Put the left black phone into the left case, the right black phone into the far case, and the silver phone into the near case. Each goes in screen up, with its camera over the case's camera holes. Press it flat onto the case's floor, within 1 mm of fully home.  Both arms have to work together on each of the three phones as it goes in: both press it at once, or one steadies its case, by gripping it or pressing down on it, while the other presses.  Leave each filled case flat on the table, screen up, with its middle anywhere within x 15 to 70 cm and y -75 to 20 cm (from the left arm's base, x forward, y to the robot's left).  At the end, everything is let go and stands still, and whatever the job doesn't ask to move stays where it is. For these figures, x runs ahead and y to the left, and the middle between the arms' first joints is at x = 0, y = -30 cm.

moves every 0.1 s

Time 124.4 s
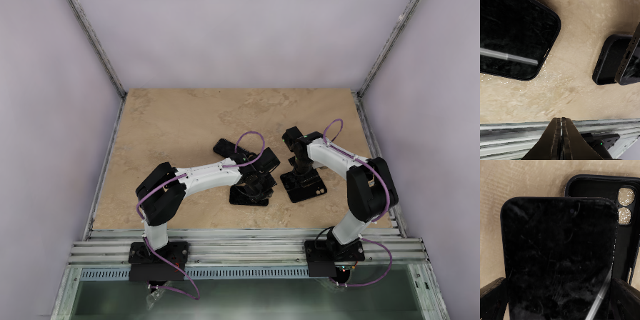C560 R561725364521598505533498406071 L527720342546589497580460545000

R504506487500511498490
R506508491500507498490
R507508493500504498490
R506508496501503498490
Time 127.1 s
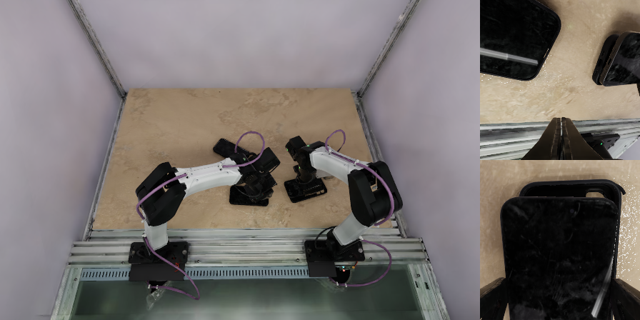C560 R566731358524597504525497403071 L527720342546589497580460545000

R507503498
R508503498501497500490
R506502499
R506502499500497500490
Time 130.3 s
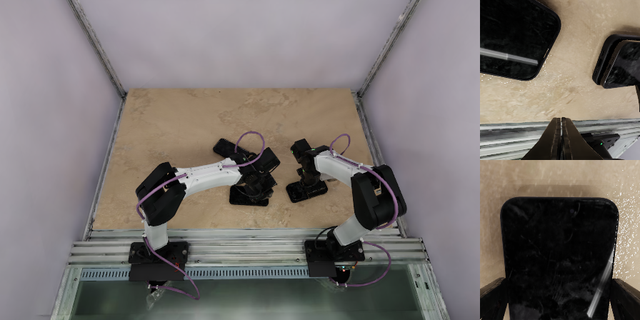C560 R569733357524597505528498404071 L527720342546589497580460545000

hold
hold
hold
R499500500
R499500500
R499500500
R499500500
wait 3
R500500500500500500514
R500500500500500500511
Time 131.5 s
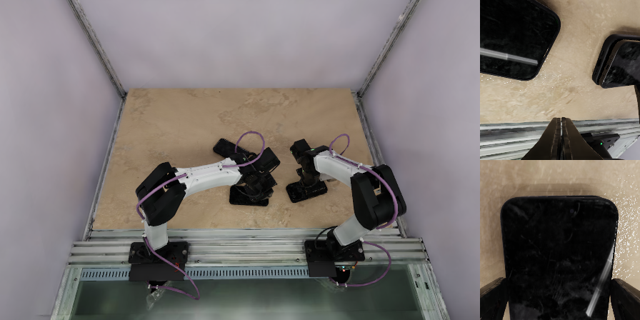C560 R569733356524597505528498404077 L527720342546589497580460545000

R500500500500500500509
hold
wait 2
R499489500
R499479500
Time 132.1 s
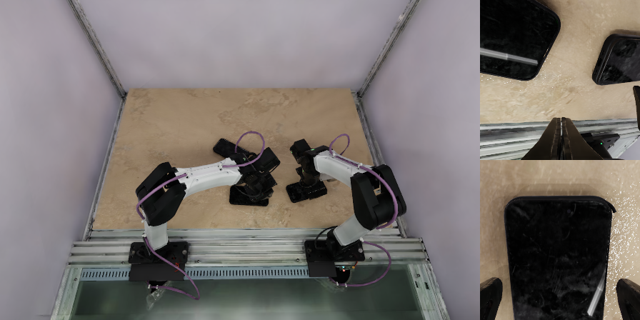C560 R569732356524597504528497404082 L527720342546589497580460545000

R499476500
R499476501
R504484500499500507500
R508492500497500514500
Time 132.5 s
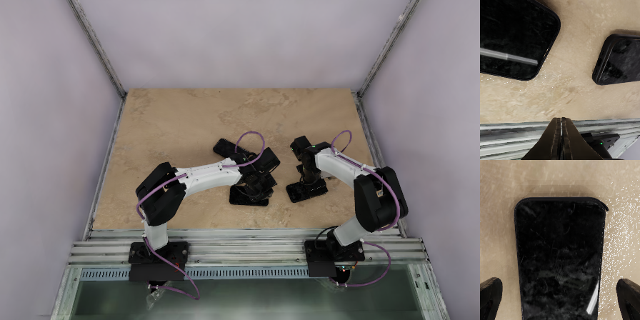C560 R569728357523597504527497404082 L527720342546589497580460545000

R510496502496500521460 L512502504500501500500
R509499502495498526460 L524505509
R502500502496495526460 L536509513
R497501502497494525460 L539515512
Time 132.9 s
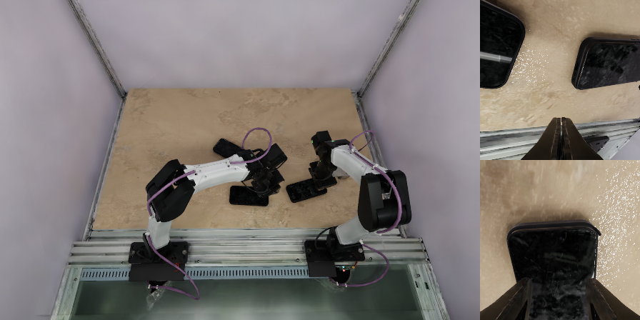C560 R575728358505600498523497403029 L536720346548588498579458544000

R495501502498493523462 L537516509498501503500
R493501502499494518480 L537515509498501503500
R492500502500495513500 L536515510498501503500
R491499502501495509500 L533515509498500503500
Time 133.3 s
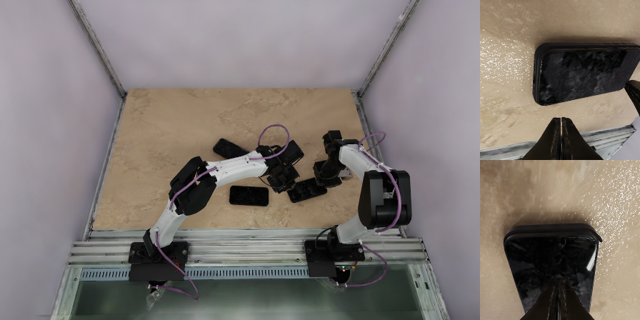C560 R576729357493600495525497403000 L550723352549587498579457543000

R492498502501496507500 L525524505498500504500
R493498502501497506500 L516529501498500504500
R494499502501498505500 L507526498498500505500
R495504502501498504500 L501524497498500504500
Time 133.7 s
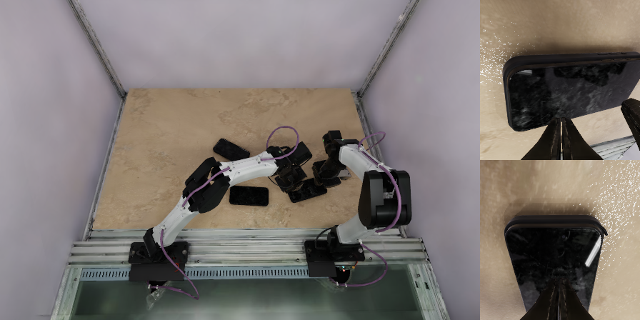C560 R574729357490599495528499404000 L556730353547588496581459543000

R497510503 L500519498
R499514502 L499517498
R500517499 L499519498
R501515497 L498521497
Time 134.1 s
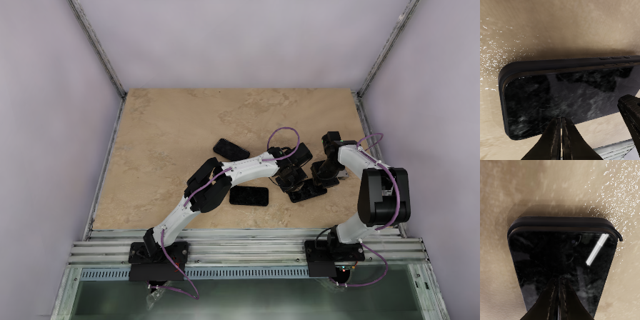C560 R574732358488599496529500404000 L557731354547588496580459543000

R501511498 L497521496
R501509499 L495523496
R501509498 L495524496
R501510496 L495526496
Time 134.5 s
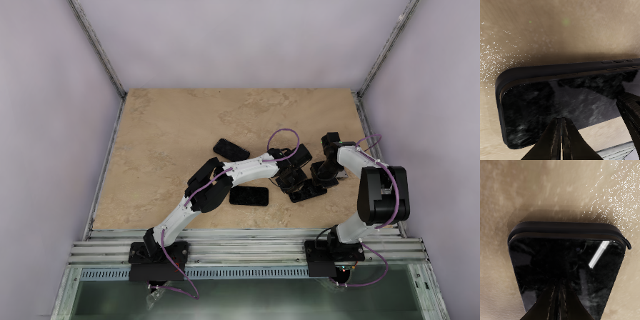C560 R574733359488599497529501404000 L557733354548588497580458543000

R501509496 L494524496499500503500
R502511495 L495524496
R502512494 L495523496
R502513493 L495522496
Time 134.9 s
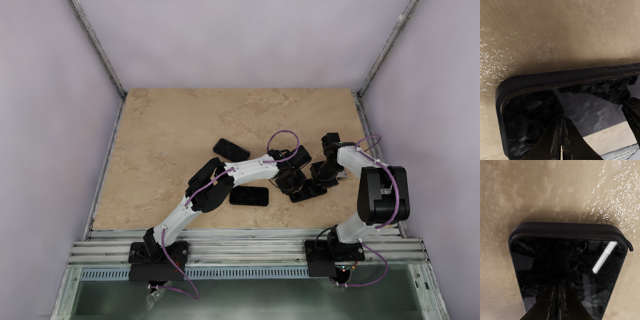C560 R574733359488599498529502404000 L557735354548588497580458543000

R502512493497501500500 L494522495499500503500
R501512493497501500500 L493522495499500504500
R501509494 L492521494498500504500
R501508494 L492521494498500504500
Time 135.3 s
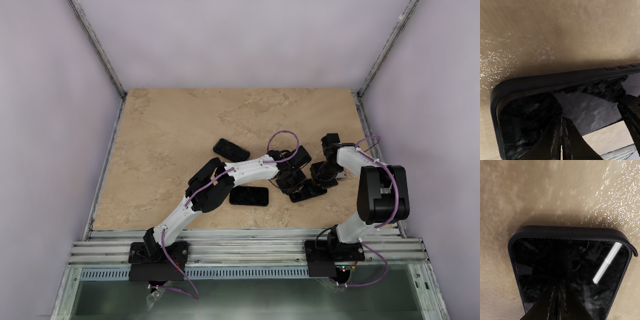C560 R574734360488599498529502404000 L558735354549587497580457542000

R501508493497501499500 L492521494498500504500
R502508493497501499500 L492521494498500504500
R502508493497501499500 L491520494498500505500
R502507493497501499500 L491518494498500505500
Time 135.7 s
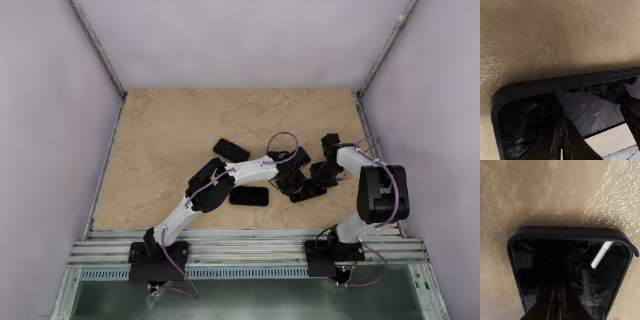C560 R574735360487599498529502404000 L558737354549587497579456542000

R502507494 L492515495498499505500
R502507493497501499500 L492515495498499505500
R502507493497501499500 L492515495498500505500
R502507493497501499500 L492515495498500505500
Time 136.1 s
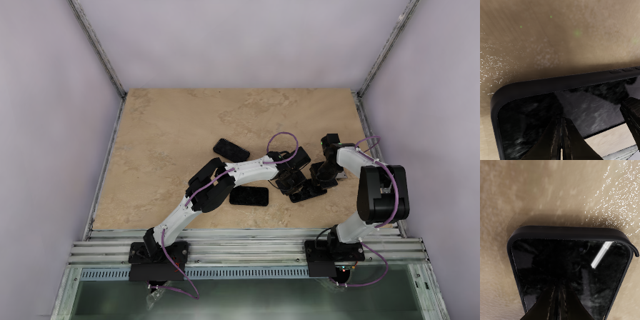C560 R574735360487599498529502404000 L558737354549587497579456543000

R502507493497501499500 L492515495498500505500
R502507493497501499500 L492515495498500505500
R502507493497501499500 L492515495498500505500
R502507493497501499500 L492515495498500505500
R502507492497501499500 L492515495498500505500
R502507492497501499500 L492515494498500505500
R502492492497501499500 L492499495498500505500
R502478492497501499500 L492482495498500505500
R502472494 L492476495498500505500
R502467494 L494469495499500504500
R511454505500505499500 L493454501500499501500
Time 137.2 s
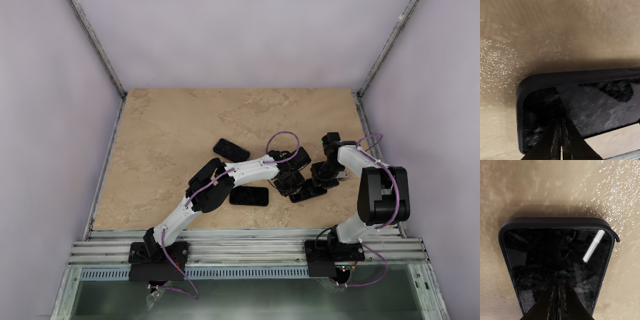C560 R574731358487599494529498404000 L554736352543590494582464544000

R520443512502509499500 L493437506501498498500
R528440516502513499540 L486437514503496495500
R530444513501514499540 L479439519504494494500
R527452507499513499540 L474443522505493492500
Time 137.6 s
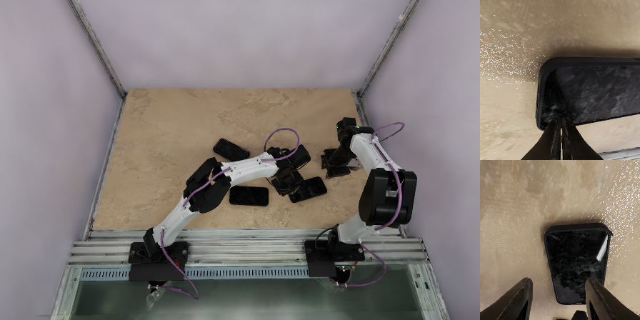C560 R582717365487599500517502402039 L550732351539592493583468545000

R517467500498509500540 L466444528505491492540
R508480496497505500540 L466448530505490492540
R502490493496502500530 L472449529505491492540
R500492495497501500510 L486452524506494491540
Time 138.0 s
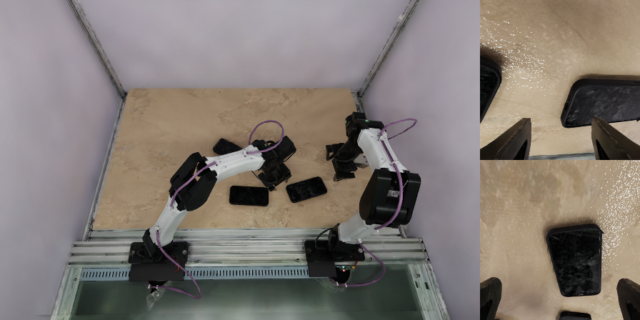C560 R585712365487599499513500401083 L539727355538592495580470552043

R501491499 L491453520506495491540
R501490501 L490456517506496492529
R501491502 L488457516505496492509
R501494500 L488455518506496492500
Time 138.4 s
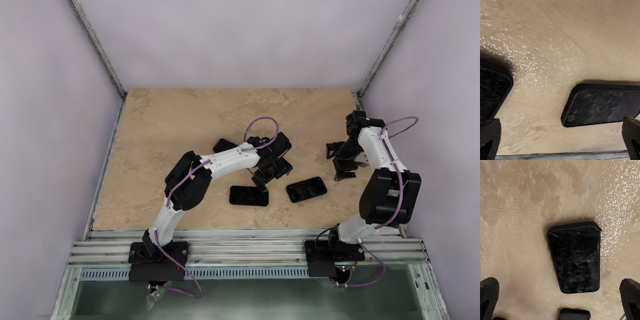C560 R585711365487599498513499401087 L535725357539592497578469554088

R501497499 L489455517506496492500
R501498499 L491457515505497492500
L491459513505497493500
R501498501 L491461513505497493500
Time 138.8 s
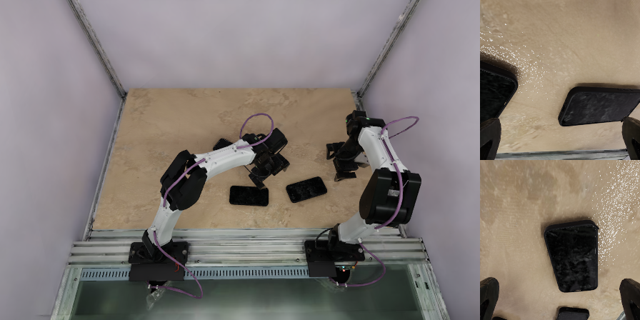C560 R584710364487599497512498401087 L533722360540592499576467556088

R501499501 L490461512505497493500
R500499501 L492461511505498493500
L495462511505498493500
L497463510505499493500
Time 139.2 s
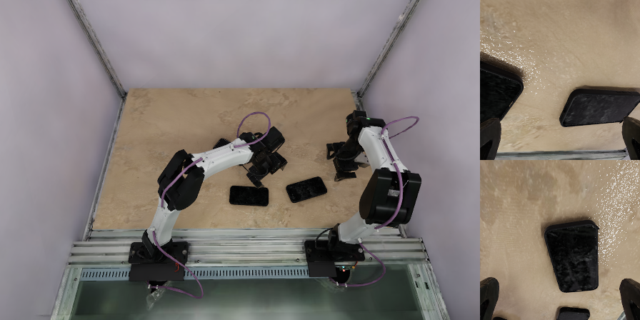C560 R585710364487599497512498401087 L531721361540592500575467557088

L498464509505499493500
L498464509505499493500
L498464509505499493500
L499466508505499493500
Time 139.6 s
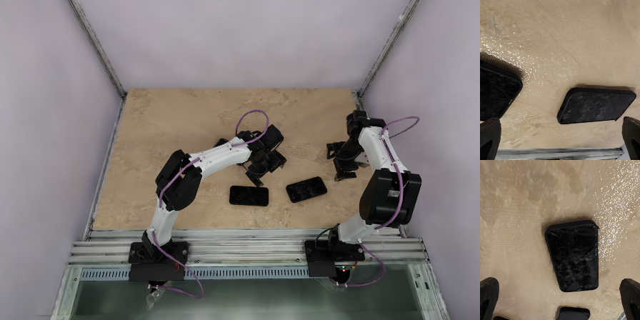C560 R585710364487599497512499401087 L530718362542591502574465558088

L500473505504500494500
L502484502502501496500
L503495500
L503502500
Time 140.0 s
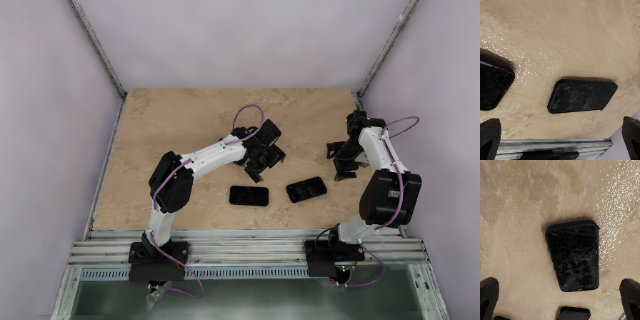C560 R585710365487599498512499401087 L529712363545589504572460557088

L503502500
L503502501
L503502501
L502503502
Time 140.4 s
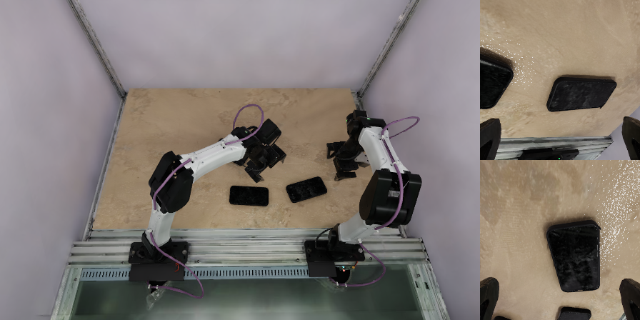C560 R585710365487599498512500401087 L530711363546589504572460556088

L502504501
L501506501
L500506501
L500505500
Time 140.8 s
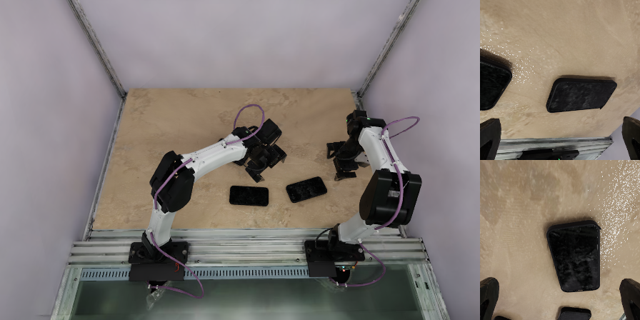C560 R585710365487599498512500401087 L530712363546589504573460556088

hold
hold
hold
hold
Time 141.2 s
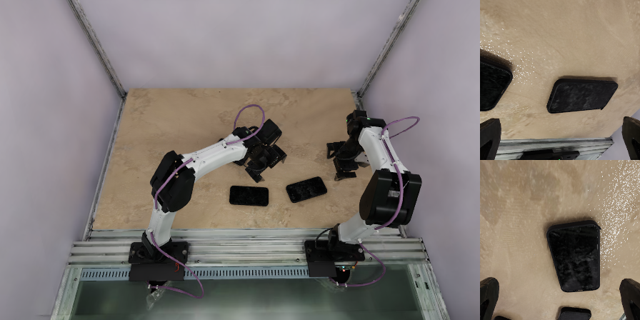C560 R585710365487599498512500401087 L530712363546589504573460556088

hold
hold
hold
hold
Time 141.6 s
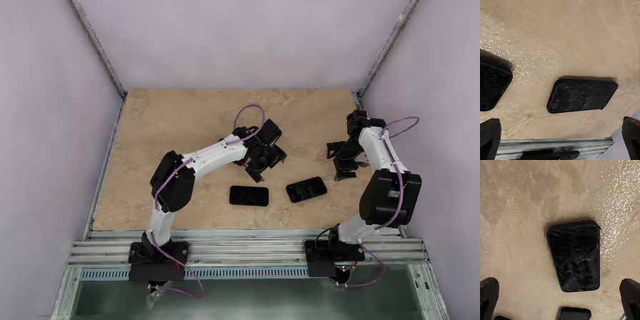C560 R585710365487599498512500401087 L530712363546589504573460556088

hold
hold
hold
hold
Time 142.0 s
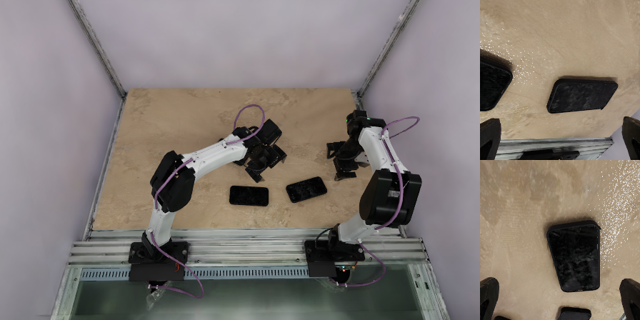C560 R585710365487599498512500401087 L530712363546589504573460556088

done
